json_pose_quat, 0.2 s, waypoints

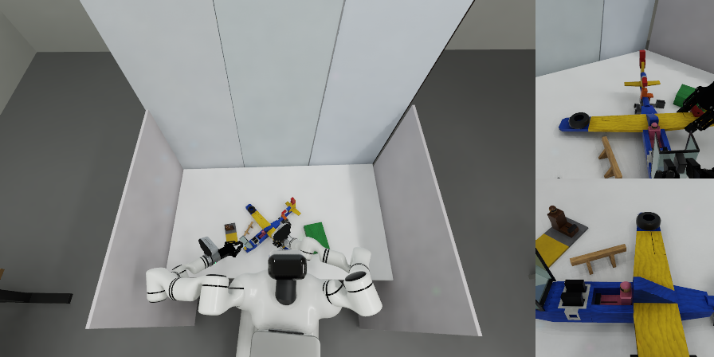R 305 10 68, 37 33 -87, 66 -75 0, 48. L 258 207 133, 50 -71 -49, -74 -65 18, 17. Camera -90 41 1522, 46 2 -89, 0 -100 -2
{"right": {"position": [0.305, 0.010, 0.068], "rotation": [0.090, -0.904, -0.342, -0.239], "gripper": 0.048}, "left": {"position": [0.258, 0.207, 0.133], "rotation": [0.278, 0.804, -0.314, 0.422], "gripper": 0.017}}

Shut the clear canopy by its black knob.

{"right": {"position": [0.304, 0.010, 0.068], "rotation": [0.085, -0.905, -0.341, -0.241], "gripper": 0.004}, "left": {"position": [0.258, 0.206, 0.133], "rotation": [0.275, 0.804, -0.315, 0.423], "gripper": 0.001}}
